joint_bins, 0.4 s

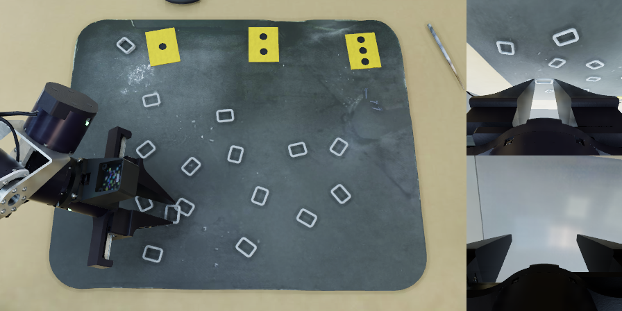R joints 22 2 0 3 32 -8, 233 -359 174, 98 -19 2, 19 97 -12, 88. L joints -38 82 35 -14 36 46, 162 85 48, -7 -70 -71, 100 -8 -2, 24. Camera -7 -5 706, 35 0 -94, -1 -100 -1

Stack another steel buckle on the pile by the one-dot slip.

128 128 128 128 128 128 255 149 132 130 150 110 94 51
